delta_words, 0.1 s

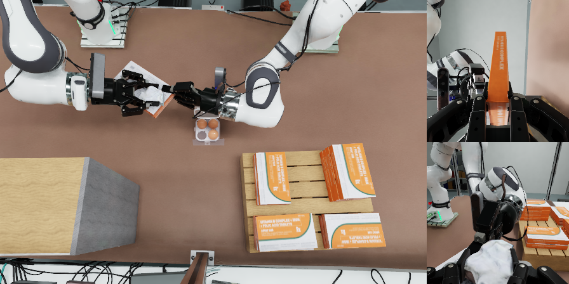R -167 673 370, 94 31 10, 11 -1 -99, 56. L -141 702 400, -97 0 24, 0 100 0, 25. Camera 1040, 0 95 32, 100 0 0

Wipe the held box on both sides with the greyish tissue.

R left 40 away 21 tipaway 1 cw 1 tipleft 1 close 39 L right 1 down 1 away 2 tipaway 0 close 25
